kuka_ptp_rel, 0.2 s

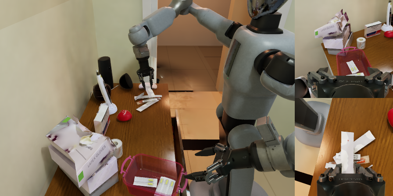R joints -130 -52 85 93 35 -28 -75, 438 -187 85, -16 5 -99, 96 23 -14, 30. L joints 140 -54 -111 -125 -50 28 51, 315 440 179, 79 -32 -52, -44 -89 -11, 102. Camera 429 884 665, 1 -86 -51, -100 -1 0

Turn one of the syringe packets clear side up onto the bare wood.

R: PTP_REL {A1 2.78, A2 6.49, A3 0.09, A4 8.03, A5 -1.93, A6 7.26, A7 7.55}
R: GRIP(0.0)
L: PTP_REL {A1 -0.66, A2 -2.03, A3 5.10, A4 -5.10, A5 6.49, A6 -13.56, A7 -4.04}
L: GRIP(92.6)
